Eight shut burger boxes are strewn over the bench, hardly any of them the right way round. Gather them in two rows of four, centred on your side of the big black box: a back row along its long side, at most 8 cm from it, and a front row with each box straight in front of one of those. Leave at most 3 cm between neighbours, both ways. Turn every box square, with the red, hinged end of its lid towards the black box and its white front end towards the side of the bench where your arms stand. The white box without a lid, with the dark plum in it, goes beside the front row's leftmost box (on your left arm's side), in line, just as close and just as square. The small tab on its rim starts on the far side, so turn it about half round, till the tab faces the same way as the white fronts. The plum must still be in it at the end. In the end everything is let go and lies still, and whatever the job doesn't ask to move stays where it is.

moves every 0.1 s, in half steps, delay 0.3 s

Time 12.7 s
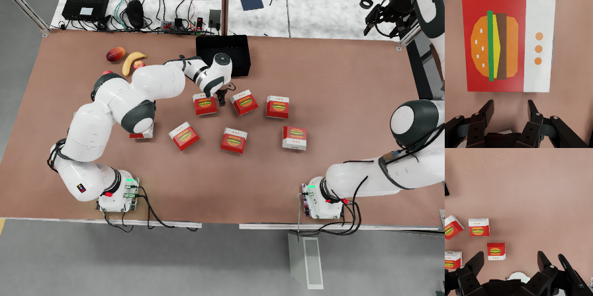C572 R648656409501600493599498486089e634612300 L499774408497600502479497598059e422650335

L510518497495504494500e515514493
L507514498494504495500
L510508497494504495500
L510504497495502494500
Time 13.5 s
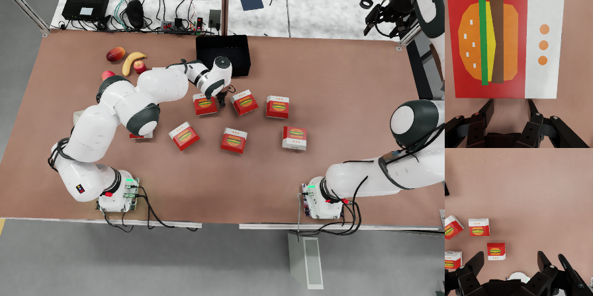C572 R648656409501600493599498486089e634612300 L499778408497600502479497598059e425653335

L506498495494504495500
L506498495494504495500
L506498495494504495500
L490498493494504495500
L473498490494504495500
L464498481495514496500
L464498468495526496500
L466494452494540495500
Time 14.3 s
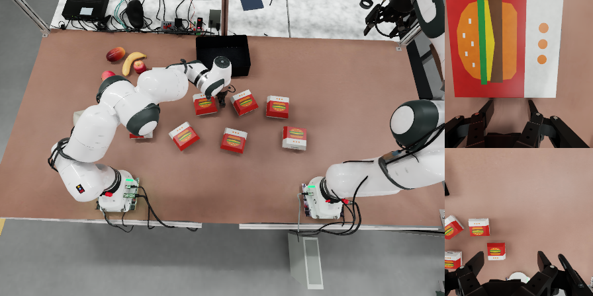C572 R648656409501600493599498486089e634612300 L499778409498600502480498598059e425652335

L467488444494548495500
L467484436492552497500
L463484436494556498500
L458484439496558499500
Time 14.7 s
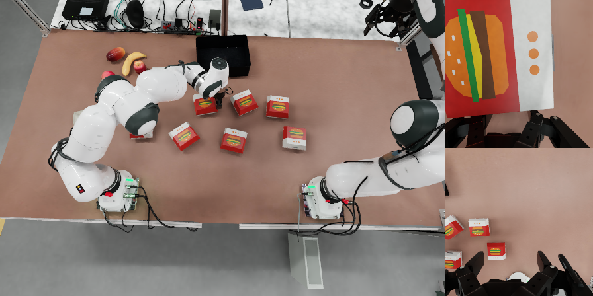C572 R648656409501600493599498486089e634612300 L496780408498600502492498600059e424651334

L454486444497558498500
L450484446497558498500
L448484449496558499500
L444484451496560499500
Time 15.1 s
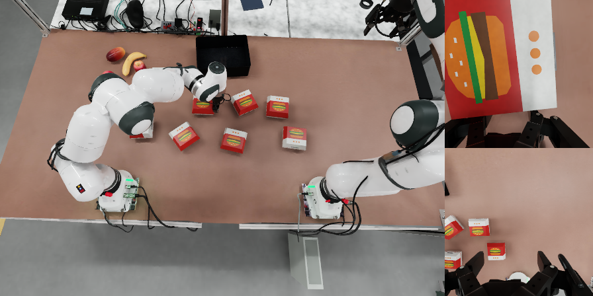C572 R648656409501600493599498486089e634612300 L494780401499600501522499597059e421646333

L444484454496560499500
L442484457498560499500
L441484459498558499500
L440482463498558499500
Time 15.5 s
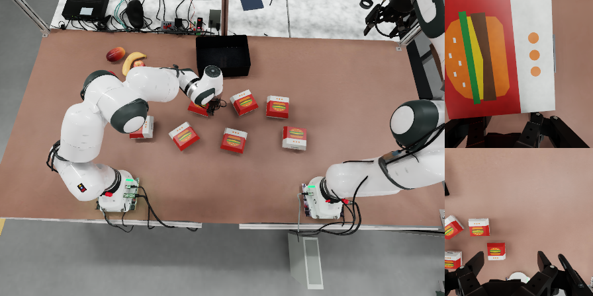C572 R648656409501600493599498486089e634612300 L490780396499600501546500589059e418642333

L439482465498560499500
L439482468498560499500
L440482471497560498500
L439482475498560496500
